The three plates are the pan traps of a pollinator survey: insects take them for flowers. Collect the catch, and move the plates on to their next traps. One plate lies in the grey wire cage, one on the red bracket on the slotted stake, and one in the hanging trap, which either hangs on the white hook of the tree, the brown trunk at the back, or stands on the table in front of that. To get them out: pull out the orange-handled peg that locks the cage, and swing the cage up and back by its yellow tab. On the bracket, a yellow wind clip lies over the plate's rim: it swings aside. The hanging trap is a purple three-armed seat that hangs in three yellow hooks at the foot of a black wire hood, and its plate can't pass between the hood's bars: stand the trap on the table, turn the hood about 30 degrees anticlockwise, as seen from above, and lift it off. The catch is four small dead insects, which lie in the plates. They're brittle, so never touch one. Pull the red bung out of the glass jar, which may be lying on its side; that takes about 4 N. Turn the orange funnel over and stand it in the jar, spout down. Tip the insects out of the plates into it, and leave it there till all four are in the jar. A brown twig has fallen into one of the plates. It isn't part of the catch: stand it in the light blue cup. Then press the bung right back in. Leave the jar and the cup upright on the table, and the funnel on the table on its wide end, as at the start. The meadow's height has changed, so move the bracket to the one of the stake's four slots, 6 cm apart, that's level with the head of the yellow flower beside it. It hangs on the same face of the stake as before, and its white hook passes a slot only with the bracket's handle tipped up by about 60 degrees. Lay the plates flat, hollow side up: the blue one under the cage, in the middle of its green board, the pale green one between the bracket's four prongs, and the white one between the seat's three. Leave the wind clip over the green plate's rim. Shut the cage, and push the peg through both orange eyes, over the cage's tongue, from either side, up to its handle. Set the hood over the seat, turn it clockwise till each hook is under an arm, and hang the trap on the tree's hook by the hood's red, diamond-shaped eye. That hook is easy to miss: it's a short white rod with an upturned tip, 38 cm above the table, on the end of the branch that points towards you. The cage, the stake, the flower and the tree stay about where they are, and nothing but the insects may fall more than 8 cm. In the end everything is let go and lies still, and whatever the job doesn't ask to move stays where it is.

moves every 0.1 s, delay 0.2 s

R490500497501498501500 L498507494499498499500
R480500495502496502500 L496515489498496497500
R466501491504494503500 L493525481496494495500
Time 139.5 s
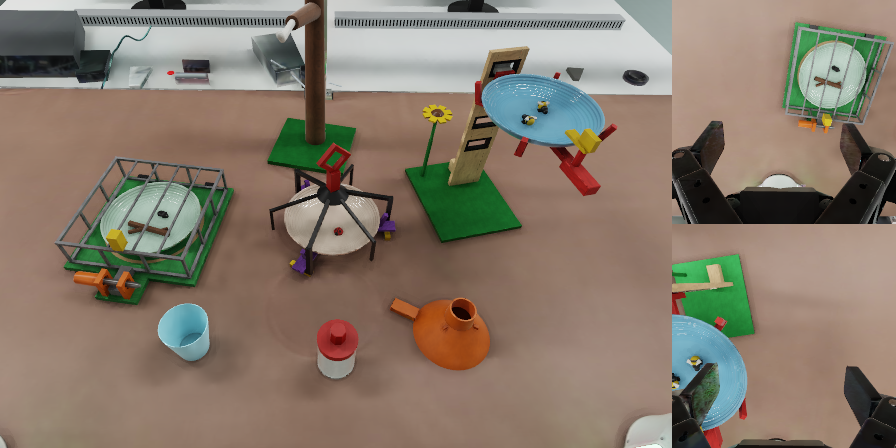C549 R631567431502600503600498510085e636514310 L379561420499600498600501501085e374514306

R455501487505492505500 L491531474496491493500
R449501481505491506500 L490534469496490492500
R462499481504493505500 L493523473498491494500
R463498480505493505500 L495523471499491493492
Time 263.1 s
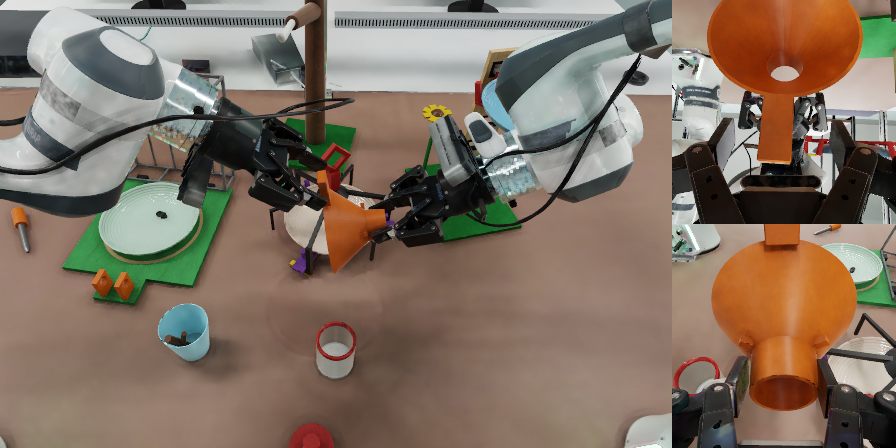C549 R523626361418557497496500600048e626512290 L506605361582558499498505600071e385511285

L499498501
L499498501
L499498500
L499498500
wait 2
L499499500501499500460
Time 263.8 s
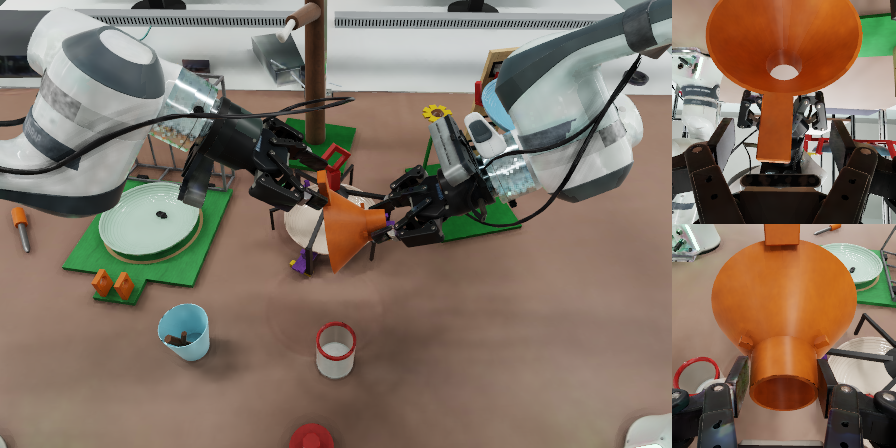C549 R523626361418557497496500600048e626512290 L506605362582557499498505600071e385511285

L499499500501499500460
L499499499501500500460
L499499499500500500460
L498499499500500500463
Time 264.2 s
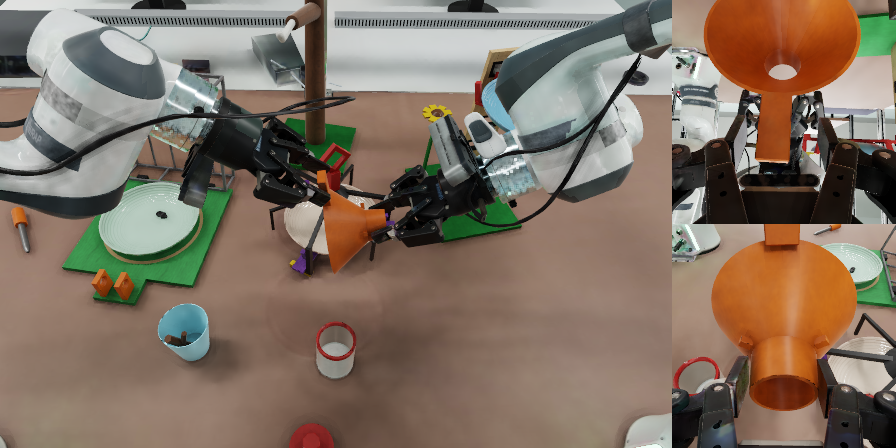C549 R523626361418557497496500600048e626512290 L506605362582557500497504600046e385511285

R498500498 L497498501500500500470
R498500497 L497499502500500500476
R498500497 L497499502500499500476
R498500497 L497499502500499500476
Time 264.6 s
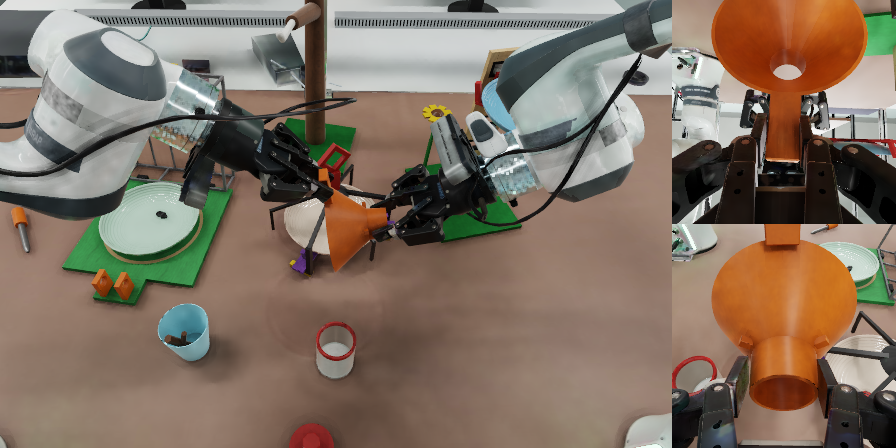C549 R523626362418557497497501600048e626512290 L506605361582557500498504600024e385511285

R498500497 L497499502
R498500497 L497499502
R498500497 L497499502
R498500497 L497499501
R498500497 L497499501
R498500497 L497499501
R498500497 L497499501
R498500497 L497498502
R498500497 L497498502
R498499497 L497498502
R498499498 L497498502
R498499498 L497498502
R498499498 L497498502
R498499498 L497498502
R498499498 L497498502
R498499498 L497498502
R499500498 L498499502
R499500498 L498499502
R500501498 L499500502
R500501498 L499500502
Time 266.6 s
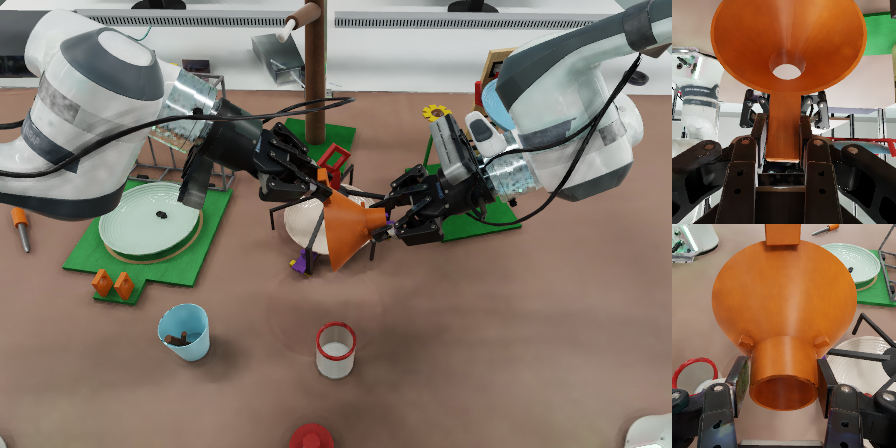C549 R523626362418557497497501600048e626512290 L506605361582557500497504600024e385511284

R500501498 L499500502
R500501498 L499500502
R500501498 L499500502
R500501498 L499500502
R500501498 L499500502
R500501498 L499500502
R500501498501499499530 L499500502
R500501498501499499530 L499500502
R500501498501499499530 L499500502
R501501500500500499523
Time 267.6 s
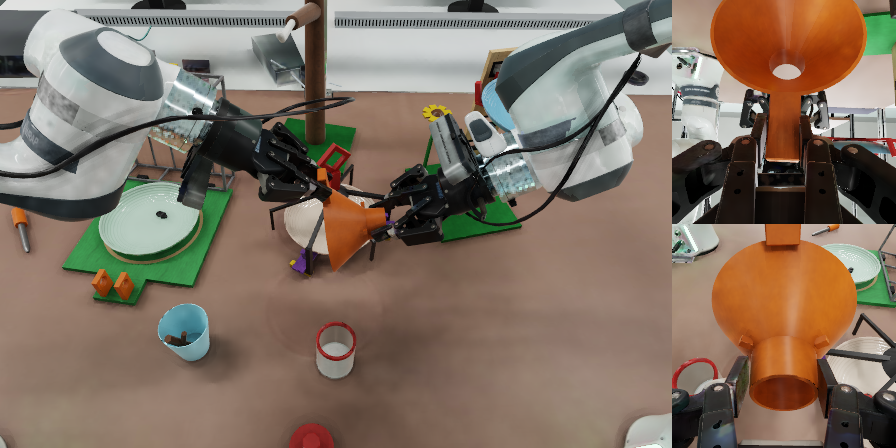C549 R523626361418557497496500600051e626512290 L506605361582557500497504600024e385511284

R504501504499502499511 L501501498
R506501508499503499500 L503501496
R506501508499503499500 L503501496
R506501508499503499500 L503501496
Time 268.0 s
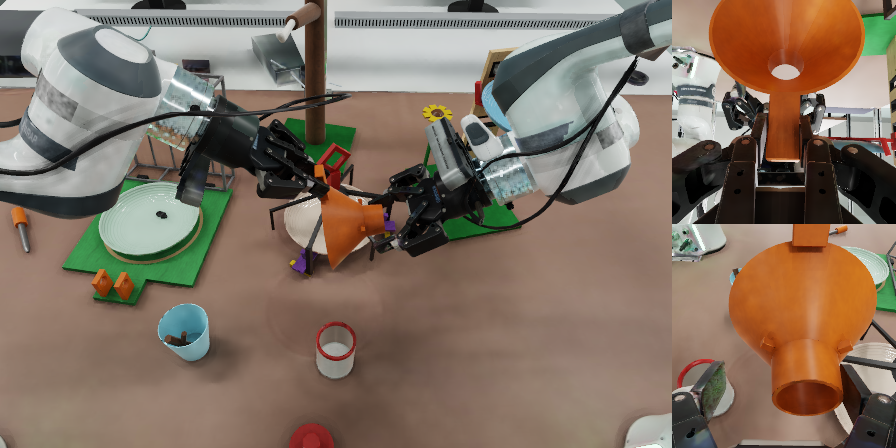C549 R521626359418557495494499600078e626512290 L505605363582557501496504600024e385511284

R506501508499503499500 L503501496
R506501508499503499500 L503501496
R506501508499503499500 L503501496
R506501508499503499500 L503501496
R506501507499503499500 L503501496
R505501505 L503501495
R504502503 L503501495
R503502502 L503501495
R503502502 L503501496
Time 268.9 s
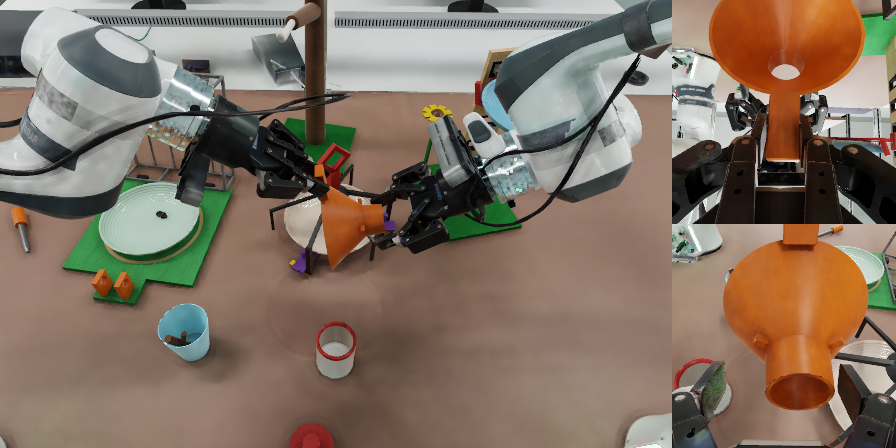C549 R522625361418556496495500600078e626512290 L505605363582557501496504600024e385511284

R503502502 L502501496
R503502502 L502501497
R502501501 L502501497
L502501497
L502501497
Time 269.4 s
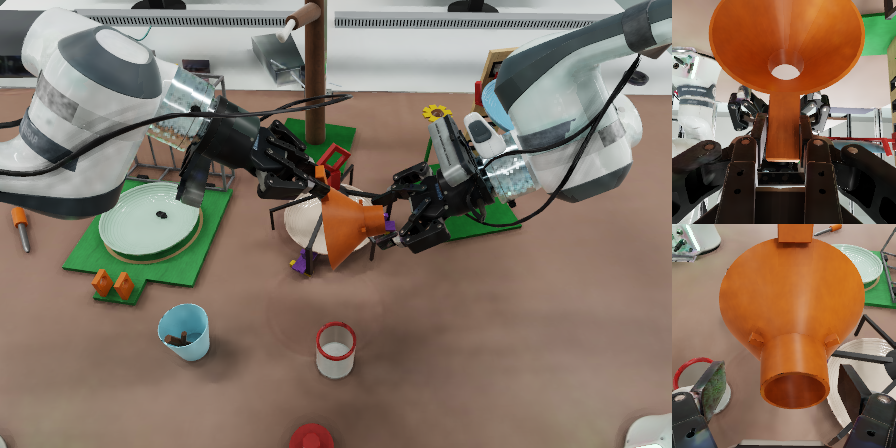C549 R523626361418557497496500600078e626512290 L505605362582557501496504600024e385511284

L502501497
L501501498
hold
hold
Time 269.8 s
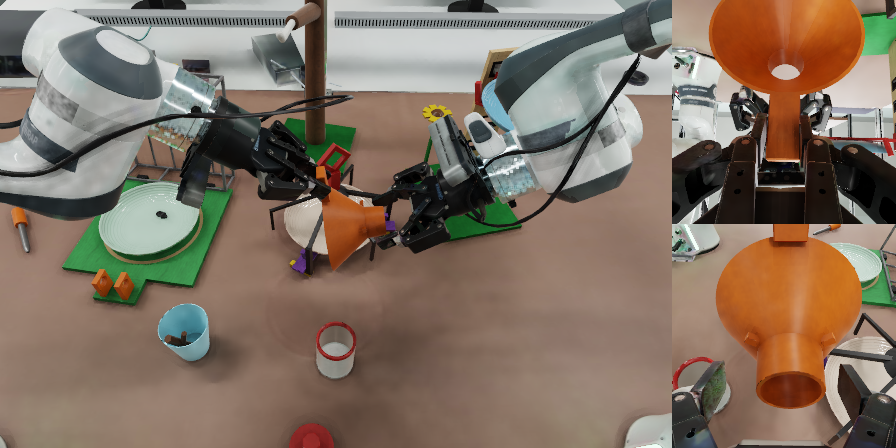C549 R523626361418557497497500600078e626512290 L505605362582557501496504600024e385511284

hold
R507495500 L500501499502503500490
R514490500 L499502499505505500490
R524482500 L498503497511510500490
R532474500 L497505495516515501490
